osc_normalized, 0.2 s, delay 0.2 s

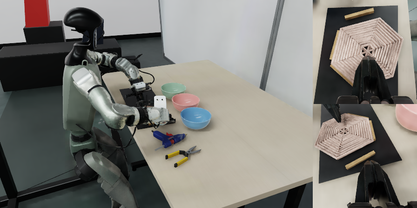R 284 -99 34, 18 79 -59, 97 -24 -1, 0. L 242 30 38, 14 -61 -78, -99 -9 -10, 0. Camera 7 -1029 628, 24 85 -47, 96 -28 -1

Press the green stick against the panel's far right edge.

[0.003, -0.003, -0.029, -0.001, -0.003, -0.003, 1.00, -0.010, 0.010, -0.032, -0.029, 0.067, 0.139, 1.00]
